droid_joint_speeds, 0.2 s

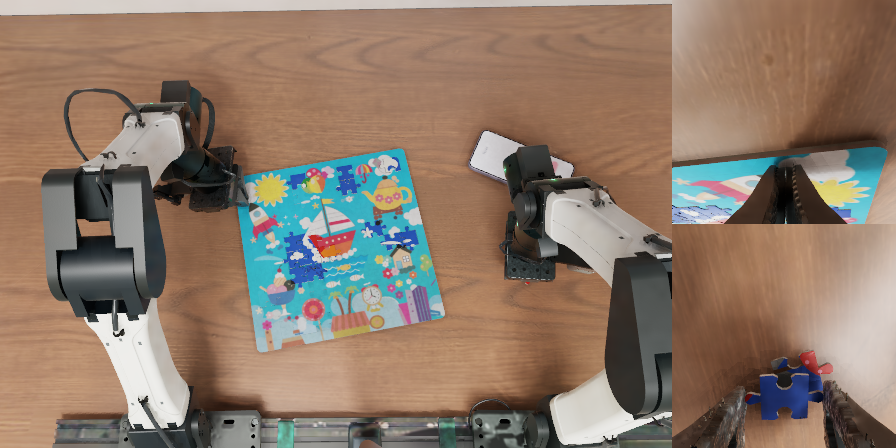R joints 6 100 50 -43 10 102, 259 -257 27, -3 -18 -98, -99 13 1, 41. L joints 1 124 81 -51 22 -84, 374 202 20, -5 -37 -93, 100 -7 -2, 0. Camera 27 30 890, 33 1 -95, 0 -100 -2

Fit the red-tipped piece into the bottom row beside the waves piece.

[-0.01, -0.01, 0.01, -0.03, -0.01, -0.01, 0.60, 0.00, 0.00, 0.00, 0.00, 0.00, 0.00, 1.00]
